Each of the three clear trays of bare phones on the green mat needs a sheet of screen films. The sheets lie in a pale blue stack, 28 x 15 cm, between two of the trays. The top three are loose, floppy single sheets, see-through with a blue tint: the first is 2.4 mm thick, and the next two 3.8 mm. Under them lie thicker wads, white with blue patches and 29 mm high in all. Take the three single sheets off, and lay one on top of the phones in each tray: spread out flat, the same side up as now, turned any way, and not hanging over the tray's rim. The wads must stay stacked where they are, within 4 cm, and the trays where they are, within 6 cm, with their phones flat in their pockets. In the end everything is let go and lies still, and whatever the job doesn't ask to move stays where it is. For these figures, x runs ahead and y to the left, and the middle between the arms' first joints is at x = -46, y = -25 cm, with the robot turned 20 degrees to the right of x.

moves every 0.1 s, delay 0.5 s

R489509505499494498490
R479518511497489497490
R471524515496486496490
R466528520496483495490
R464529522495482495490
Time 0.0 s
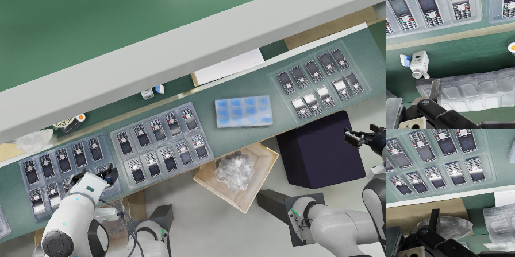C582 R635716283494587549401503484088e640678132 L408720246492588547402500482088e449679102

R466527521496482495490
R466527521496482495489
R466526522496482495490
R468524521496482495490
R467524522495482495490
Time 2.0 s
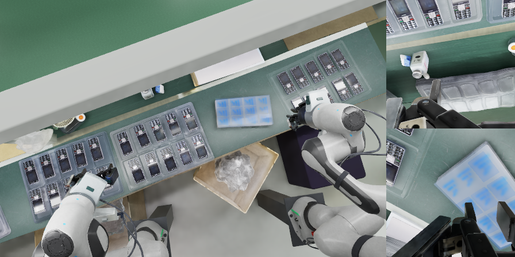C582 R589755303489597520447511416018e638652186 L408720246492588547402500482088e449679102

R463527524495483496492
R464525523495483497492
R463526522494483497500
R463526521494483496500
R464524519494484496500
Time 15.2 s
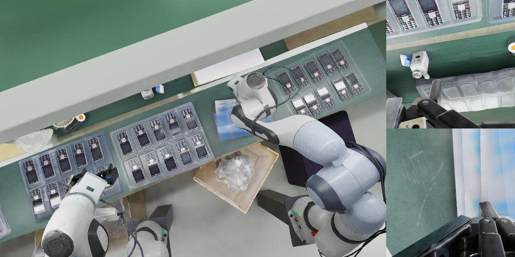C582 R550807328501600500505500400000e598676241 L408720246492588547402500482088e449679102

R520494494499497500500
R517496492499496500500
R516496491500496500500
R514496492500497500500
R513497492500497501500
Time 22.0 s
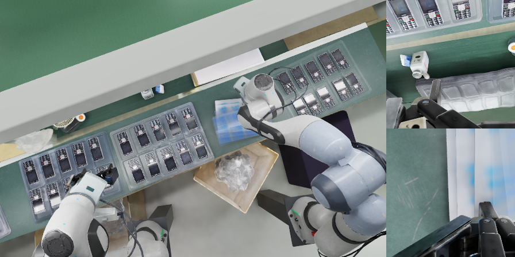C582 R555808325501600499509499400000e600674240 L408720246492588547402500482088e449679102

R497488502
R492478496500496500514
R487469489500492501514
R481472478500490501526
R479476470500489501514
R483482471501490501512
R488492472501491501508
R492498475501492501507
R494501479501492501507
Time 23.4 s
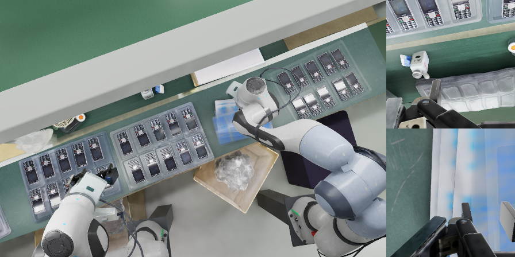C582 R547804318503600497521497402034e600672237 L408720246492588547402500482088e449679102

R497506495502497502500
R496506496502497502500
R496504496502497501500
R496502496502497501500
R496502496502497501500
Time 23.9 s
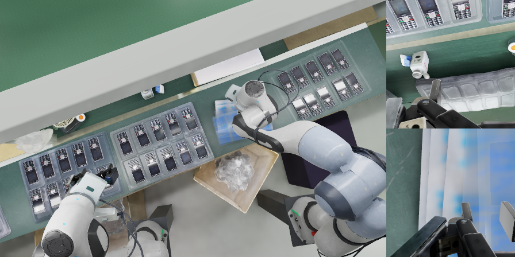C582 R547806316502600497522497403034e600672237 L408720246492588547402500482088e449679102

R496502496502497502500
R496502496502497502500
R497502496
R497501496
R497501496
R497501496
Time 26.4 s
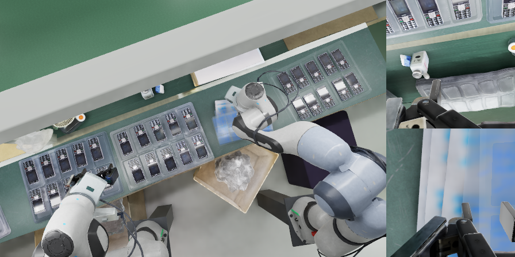C582 R546807316502600499525498403034e599672237 L408720246492588547402500482088e449679102

R500501494
R500501494
R500501494
R500501494
R500501494
R500501494
R500501494
R500501494
R500501494
R500501494
R500501494500500500466
R500501494500500500466
R500500494500500501467
R499502499501500501483
R500503498500500501491
R500502498500500500491
R500502498500500500491
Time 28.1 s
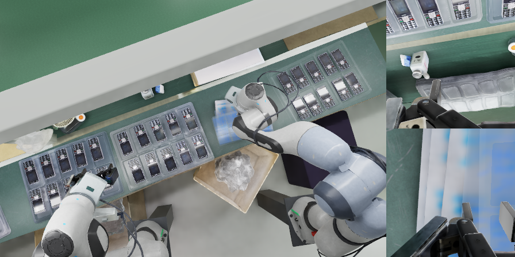C582 R546807314502600498525498403017e599672236 L408720246492588547402500482088e449679102

R500501498
R500501498
R500501498
R500501498
R500501498
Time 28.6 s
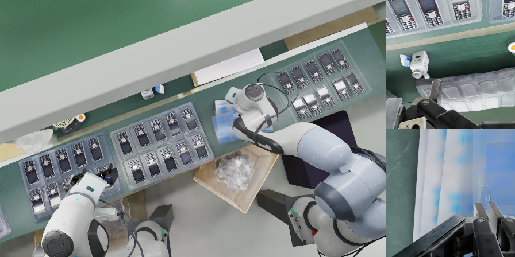C582 R546807315501600499525499403009e599671236 L408720246492588547402500482088e449679102

R500501498
R501501498
R501501498
R500501498
R500501498
R500501498
R500501498
R501501498
R500501498
R500501498
R500501498
R501501498
R500494498
R500487499
R501473497
R501460495
R502440494
R503424493
R503413496
R503430497
R502431500
R502431504
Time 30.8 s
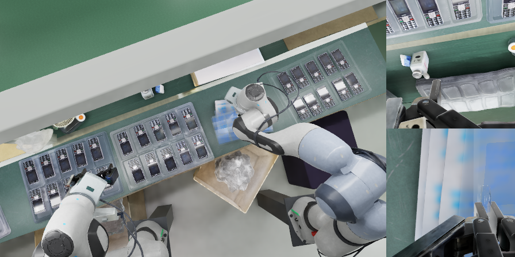C582 R545803315501600500525500403009e601669233 L408720246492588547402500482088e449679102

R500425509
R501440509
R503458506
R505476503
R506487500
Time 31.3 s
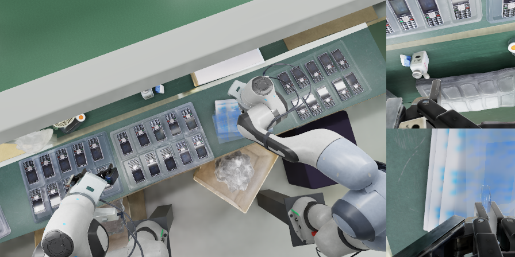C582 R545779315501600500525500403009e607662225 L408720246492588547402500482088e449679102

R506489500
R506489501
R505489501
R504490502
R502492500
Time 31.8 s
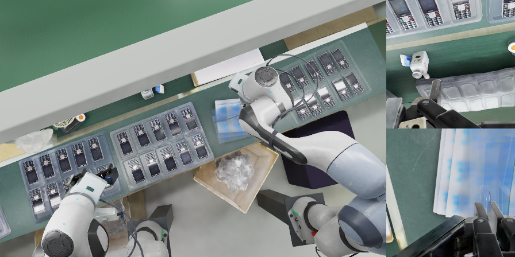C582 R544767317500600500525500403009e609660223 L408720246492588547402500482088e449679102

R501496499
R500499498
R500501499
R500502499
R500502499
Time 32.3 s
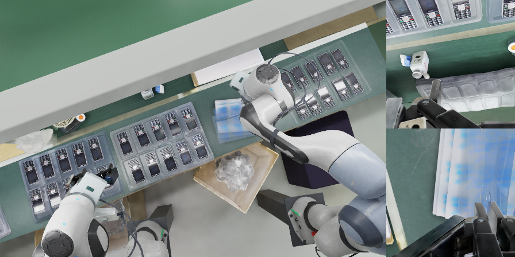C582 R545765317501600499525499403009e609660222 L408720246492588547402500482088e449679102

R500502499
R500502499
R501502499
hold
hold
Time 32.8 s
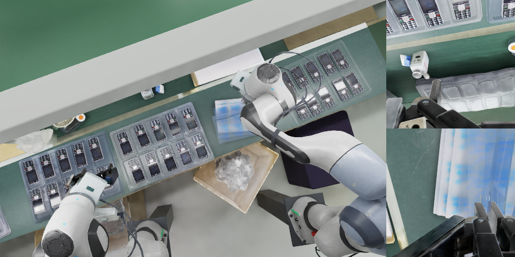C582 R545764317501600499525499403009e609660222 L408720246492588547402500482088e449679102

hold
hold
hold
hold
hold
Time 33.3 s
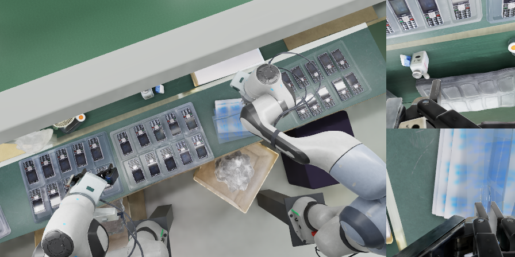C582 R546764317502600499525499403009e609660222 L408720246492588547402500482088e449679102

hold
hold
hold
hold
hold
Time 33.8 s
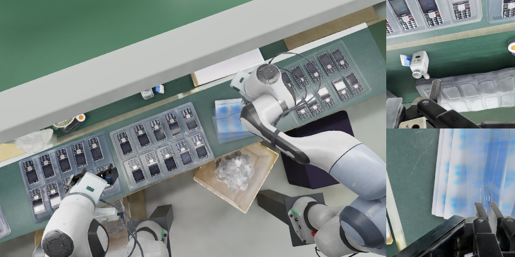C582 R546764317502600499525499403009e609660222 L408720246492588547402500482088e449679102

hold
hold
hold
hold
hold
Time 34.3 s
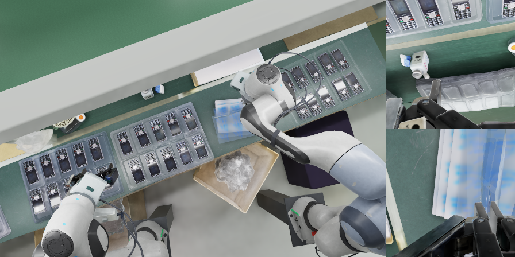C582 R546764317501600499525499403009e609660222 L408720246492588547402500482088e449679102

hold
hold
hold
hold
hold
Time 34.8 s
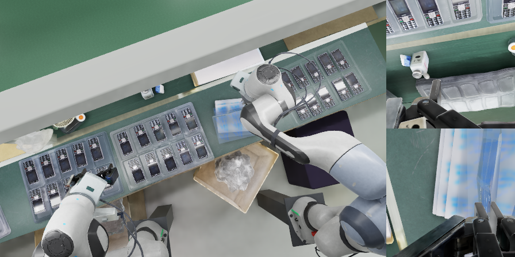C582 R546764317501600499525499403009e609660222 L408720246492588547402500482088e449679102

hold
hold
hold
hold
hold
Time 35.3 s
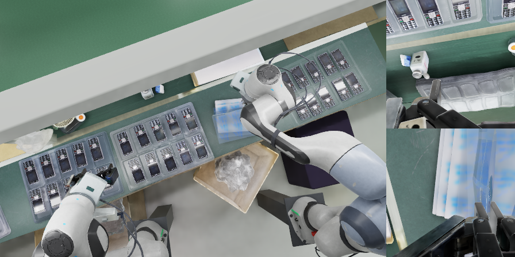C582 R546764317501600499525499403009e610660222 L408720246492588547402500482088e449679102

hold
hold
hold
hold
hold
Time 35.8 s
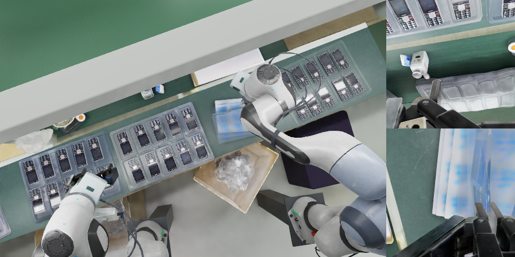C582 R546764317501600499525499403009e610660222 L408720246492588547402500482088e449679102

hold
hold
hold
hold
hold
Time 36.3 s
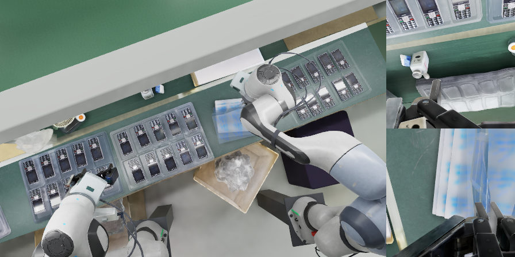C582 R546764317501600499525499403009e610660222 L408720246492588547402500482088e449678103

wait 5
R508500502 L511508506497503500500
R517500504 L522516512494507501500
R525500505 L532524518491510501500
R523500505 L529523517492509501500
R529499505500498501491 L530525520491509500493
R535499506 L531524522491509500493
R541499507 L535525524491510499493
R533499505 L528519521493508499500
R534499504500499501491 L530519521492509499500
R535499504500498501491 L532520521491509499500
R540499506 L536523523490511499500
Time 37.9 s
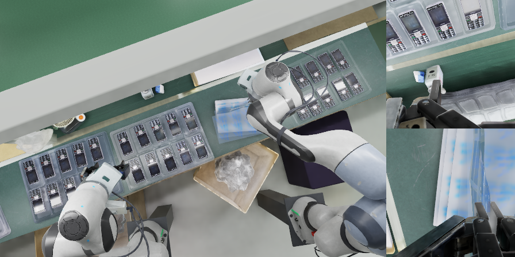C582 R555765319502600499526499403009e612659221 L418728250494592539400496494081e444673108

R533499505 L530518520492509499500
R535499506499499501491 L531520521492509499492
R536499506499498501491 L533520521491510500492
R540499507 L538522521490512500492
R532499505 L532518518492510499500
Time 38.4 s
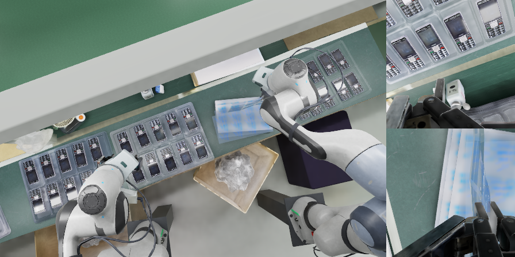C582 R569765322502600499528499404009e616657220 L429736256497596529400495505081e440664119

R533499505500499502491 L534519517491510499500
R534499505500498502491 L536520517491510499500
R539499506 L541521517490511499500
R531499505 L534517514491509499500
R532498506 L535518513490510499492
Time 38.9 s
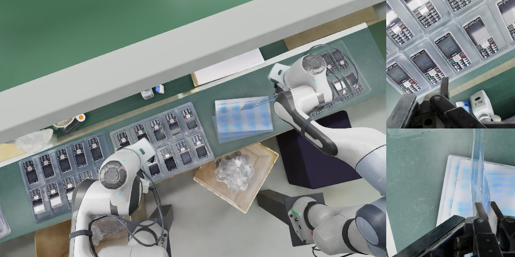C582 R584765325503600499529498404009e620656219 L441744262498598520402495518073e438657132

R533498507500498502491 L537518512489510499492
R538499508 L542519511488512499492
R530499506 L535515509490509499500
R532499506 L536515509495509501500
R534499507500499502491 L536515509500510504500
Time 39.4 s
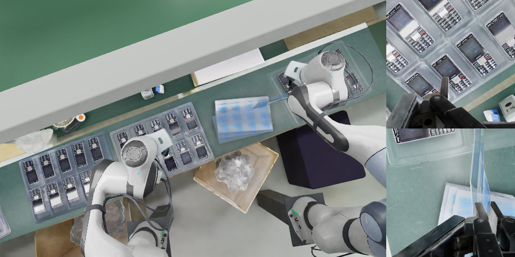C582 R598765328503600499531498405009e623656219 L452751268499599511405496529073e438653147

R539499509 L538515508505511506500
R529499508 L528511506505509505500
R531500509500499502491 L528512506507508506494
R532500511500498502491 L528513506508508507494
R537500513500498503491 L532516507509509509494
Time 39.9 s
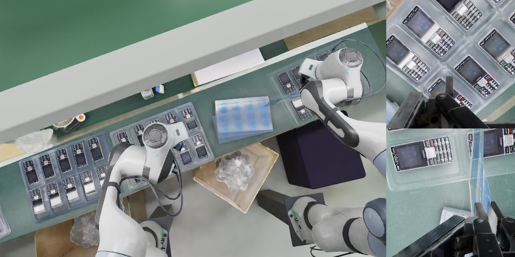C582 R612765331503600499533498406009e625656219 L465757271498600503409497541065e440651159

R529500513 L526515503507507507500
R531501515 L528516503507507507500
R532502517499499502491 L529515504508508507500
R537503519 L534516505509510508500
R529504518 L527513502507507505500
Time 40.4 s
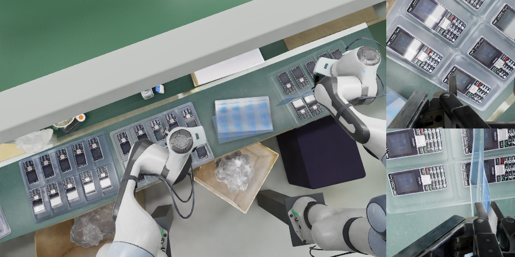C582 R627765332503600499535498406009e628656220 L478760274491599513416486552059e443651164

R531505519499499502491 L530513502507507505493
R533505519498498503491 L532512504508508506493
R539504519498498503491 L538512505509510508493
R530503517498499502491 L532510504507507505500
R525512521 L536511504507508505500
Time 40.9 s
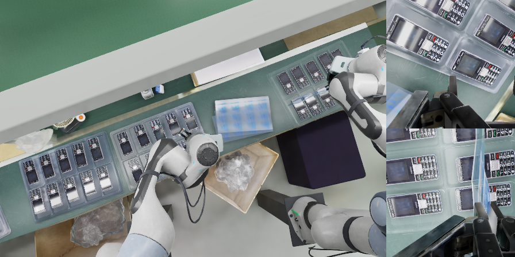C582 R641764334503600500536499407009e630656221 L490765275485596524425473560059e446652168

R519521524498499502491 L538511505508509506500
R517527528498499503491 L541512505509510507500
R510536533 L547514503509510508493
R503541537 L548514502510510508493
R495543538 L547513503510510509493
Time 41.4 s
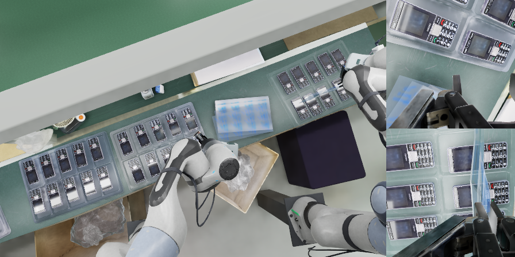C582 R655765337503600501538500407009e632659226 L502769275480591535434461565052e449653174

R489542541 L548513503510510509500
R486541544 L548512504510510509500
R485538545 L547512505510510508500
R486538546 L548513505510510508493
R486538545 L548513505510510509493
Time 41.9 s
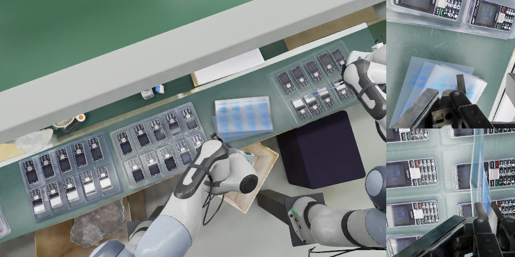C582 R658775344502600499538498408009e632664236 L518772276478584550449446567045e454655182

R487538544 L547513504510510509493
R487540542 L548515503511511509500
R488540540500503502491 L545517503511511508500
R489538536500503502491 L540517503510510508500
R491529529500503502491 L527514504508506505500
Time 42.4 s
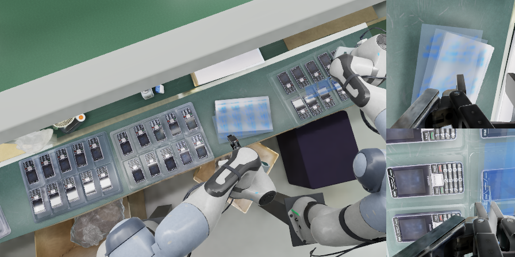C582 R653788355502600499540498409009e631674248 L535776276478574564467433566038e462661192

R492523523500503502491 L518515504505503503500
R493517518500504502491 L510515504504501501500
R493514515500504502491 L507514504
R493513514500504502491 L505513503
R493513512500503502491 L505512502
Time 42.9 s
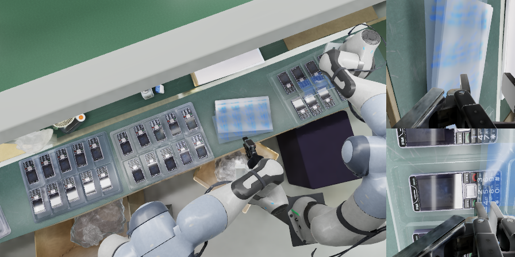C582 R650800365503600499542498409009e631684257 L551782275480563575484423561038e471668199

R492513512500503502491 L505510501
R493513511500503502491 L505509501
R493513511500503502491 L505509501
R493513511500504502491 L505509502
R493512511500504502491 L504506502
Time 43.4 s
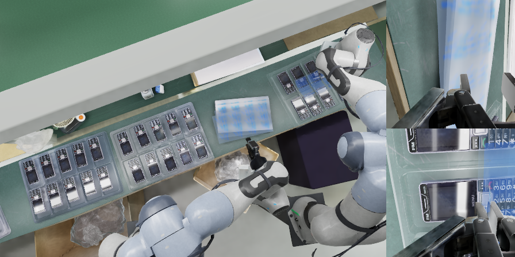C582 R650803368503600499541498409009e631688260 L553787275481562576485422561038e476672202

R493511510500503502491 L503504503
R494510509500503502491 L502501503
R494509509500503502491 L502500503
R494508508500503502491 L501499503
R494508508500503502491 L501500502
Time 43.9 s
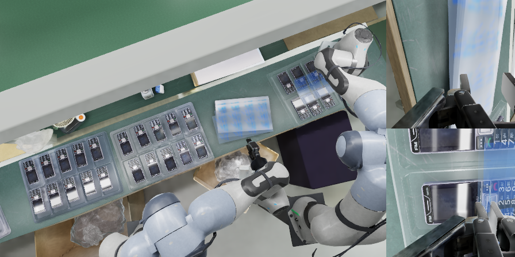C582 R650805369503600499541498409009e630690261 L555791274481562576485422561038e477674203

R495508507500503502491
R497506505
R498503502
R499500500
R499498498
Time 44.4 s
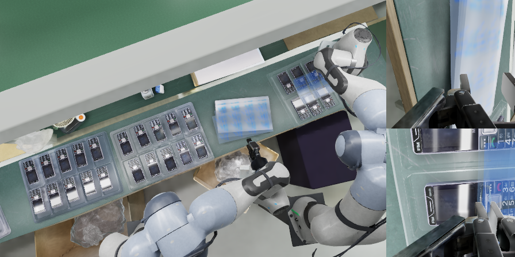C582 R649805370502600499540498408009e630691262 L555791275481561576485421560038e478675204

R499497497
R500497497
R500498497
R500498497
R500498498
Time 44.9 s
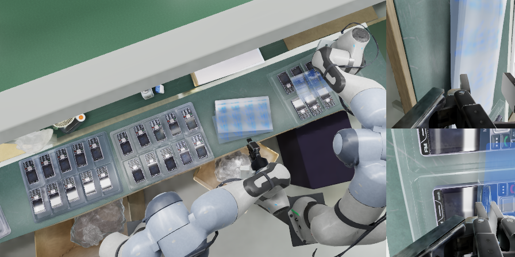C582 R648808372501600499538499408009e630694263 L555791275480560577485420559038e479676204

R500498498
R499498498
R499498498
R499498498500500500514 L503513501
R500498498500500500509 L507527502
R500499498500500500526 L507537504
R500500498500500500517 L506543505
R500498498500500500523 L504537508
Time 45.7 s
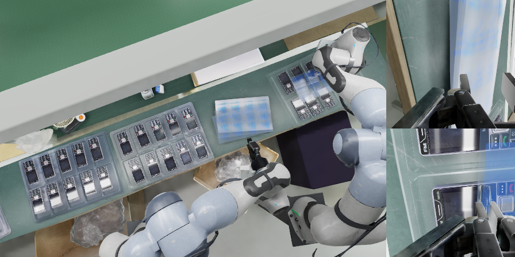C582 R648808372501600499538498408009e631694263 L555791275480560577485420559038e479676204

R500495498500500500516 L502528511
R500480498500500500508 L501516514
R500466497 L501508516
R501467497 L502503513
R503462495500499499496 L502502511
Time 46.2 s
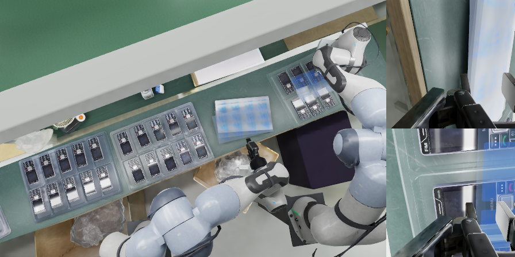C582 R648807372501600499538499408035e631693263 L556802276480560577486420559038e482681207

R505460492 L502503509
R507461490 L501504509
R508470490 L501504507
R510474488 L501504506
R511480487499499497500 L502504505
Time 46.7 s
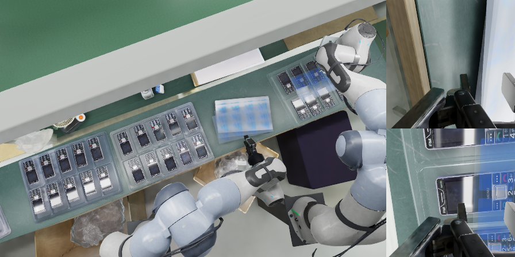C582 R647797372500600499538499408042e631689260 L555805281479559578485420557038e484685210

R511483487499499497500 L502504504
R511486488499499497500 L502504504498502500500
R511488490500499496500 L502504504498502500500
R511490491500499496500 L502504504497502500500
R510491492500499496500 L502504503497502500500
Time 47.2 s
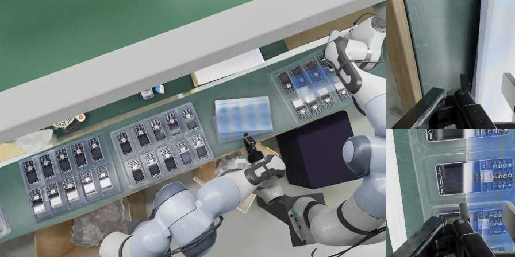C582 R647784369498600499538500407038e631682256 L554805283479559578485419557038e484686210

R510492493500499496500 L502504503497502500500
R511492494499499496500 L501504503497502500500
R511492494499499496500 L501504503498502500500
R511494495499499496500 L501503503
R511496497500499496500 L501502502
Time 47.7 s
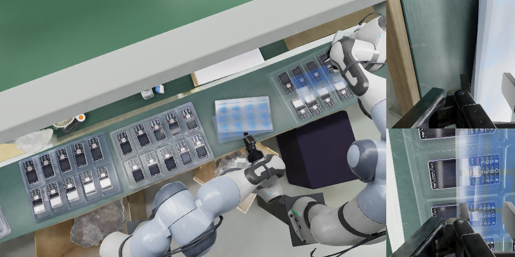C582 R648779366498600499537500407038e632678252 L554805284479559578485419557038e484686211

R510499498500499496500
R510500498500499496500
R510500499500498496500
R510500500500498496500
R508500501500499497500
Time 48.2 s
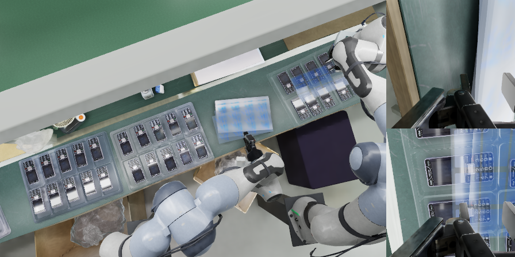C582 R649777364498600499537500407038e632676251 L554806285481560577485420558038e483686211

R505500501
R502500501
hold
R499500502
R499500502
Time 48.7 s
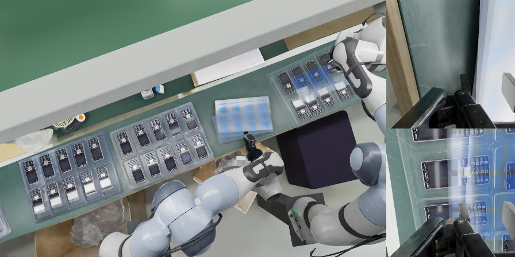C582 R650777363500600498538499408038e632676250 L555806285481560577486420559038e483686211

R499500502
hold
hold
hold
hold
hold
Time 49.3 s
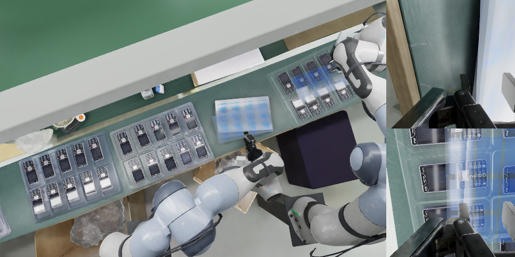C582 R651776363501600499538498408038e632676250 L555806285481561577486420559038e483686211

L499499502502499501500
L499497503504499501500
L499493502510499503500
L500490501515499504500
L500488499518499504488
L501488498520499503488
L500489501517499503481
L498490505515499502492
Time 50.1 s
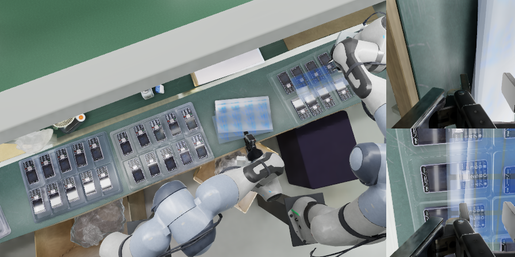C582 R651776364501600499539498408038e632676250 L555805285480558579487419557038e484687211

L497494508510499501486
L496497509506499500493
L496501507503499499482
L496503505502499499488
L497501503502499499489
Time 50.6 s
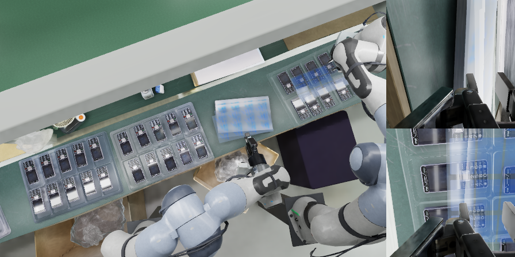C582 R651776364501600499539498408038e632676250 L555801284478539589493408538019e489689208

L498498503
L498485504498499498500
L498472505494499497500
L497454501490499496498
L494438496486498496498
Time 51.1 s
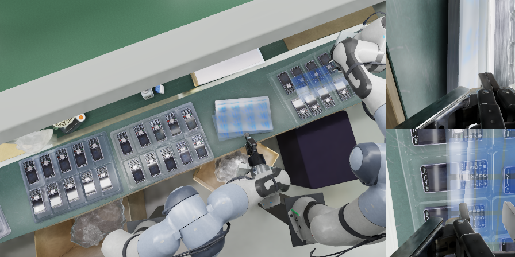C582 R651776364501600499539498408038e632676250 L555801286478536591493407535002e491689207

L492427490484499497498
L490423483484499497498
L487445483489500498498
L485469485493500499498
L484493487496500500498
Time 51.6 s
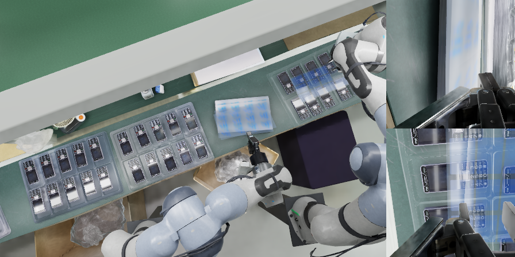C582 R651776364501600499539498408038e632676250 L558794287478541589490409540002e487685205

L485507488496499501498
L488509491496499501498
L490505493497498500498
L492501496497498499498
L495497498
